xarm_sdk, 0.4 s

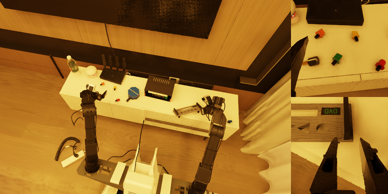R 513 -321 85, 51 28 -81, 48 -88 1, 24. L 430 440 175, 93 -9 -35, -9 -100 0, 101. Camera -202 -51 1320, 49 12 -86, 24 -97 1
right.set_servo_cartesian([512.5, -321.5, 84.8, 179.6, -35.7, 28.9])
right.set_gripper_position(204)
left.set_servo_cartesian([429.6, 439.6, 175.2, -179.9, -69.8, -5.4])
left.set_gripper_position(850)

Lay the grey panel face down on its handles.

right.set_servo_cartesian([516.4, -317.9, 78.6, 179.8, -35.8, 29.1])
right.set_gripper_position(203)
left.set_servo_cartesian([429.5, 439.5, 175.1, -179.9, -69.8, -5.4])
